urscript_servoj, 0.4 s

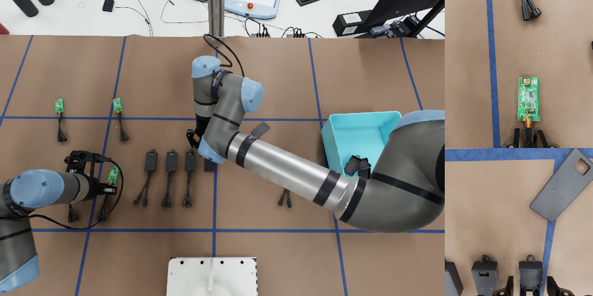R joints 35 -24 48 -90 137 55, 453 15 33, -47 2 -88, -2 -100 -1, 49. L joints -23 -91 -109 -117 -96 -69, 336 348 18, 17 -2 -99, -13 -99 -1, 27. Camera 193 -21 796, 34 -1 -94, -1 -100 1
servoj([0.6127, -0.4250, 0.8428, -1.5784, 2.3965, 0.9594]) # right
rq_move(114) # right
servoj([-0.3955, -1.5941, -1.9019, -2.0432, -1.6670, -1.1993]) # left
rq_move(176) # left

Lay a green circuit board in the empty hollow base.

servoj([0.5153, -0.6152, 1.3090, -1.5864, 2.0128, 1.1967]) # right
rq_move(116) # right
servoj([-0.3945, -1.5953, -1.8984, -2.0457, -1.6662, -1.2001]) # left
rq_move(174) # left
